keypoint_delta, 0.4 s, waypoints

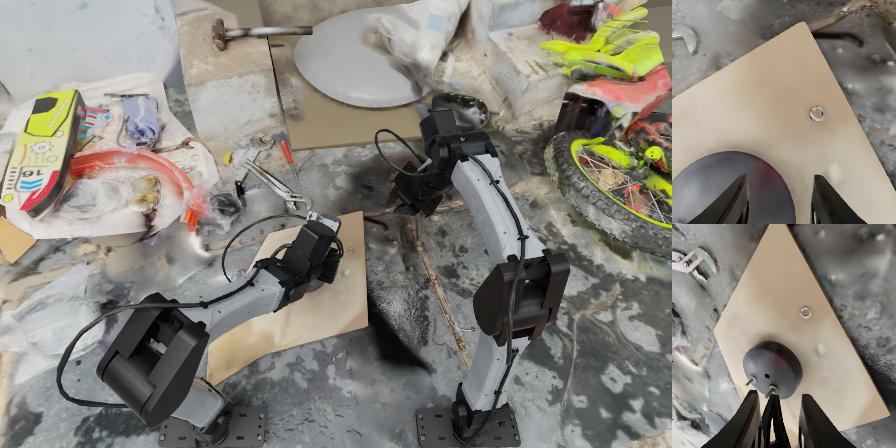R 140 694 531, -43 88 20, 72 47 -51, 21. L -6 796 472, 26 68 68, 94 -1 -35, 33. Camera 907, 2 82 57, 100 -3 0

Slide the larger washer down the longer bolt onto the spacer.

R532477481509502516524504524 L575522536444506526423506486
